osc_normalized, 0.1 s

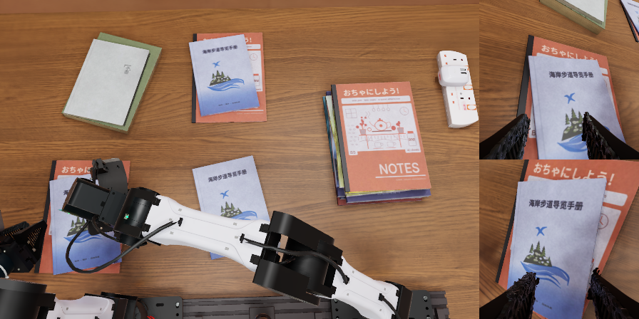R 207 304 91, 24 50 -83, 30 -85 -43, 40. L 175 445 90, 77 -27 -58, -4 -93 38, 42. Camera 32 35 897, 32 -1 -95, -3 -100 0

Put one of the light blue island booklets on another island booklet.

[0.018, 0.008, -0.066, 0.008, -0.001, -0.003, 0.10, -0.018, -0.019, -0.068, 0.000, 0.000, 0.000, 0.08]
